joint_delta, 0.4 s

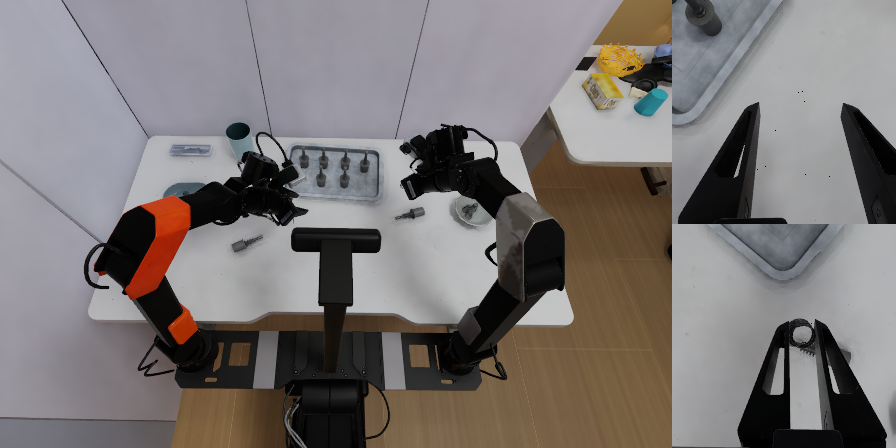R joints 17 95 -79 33 11 -16, 361 -190 168, 51 36 -78, 58 -81 1, 15. L joints -35 96 -63 9 -13 21, 318 71 125, 40 -57 -72, -85 -53 -6, 47. Camera -163 -8 873, 49 -1 -87, 1 -100 2

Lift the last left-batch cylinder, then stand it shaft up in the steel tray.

R411481540500547436485 L509520410663533531508
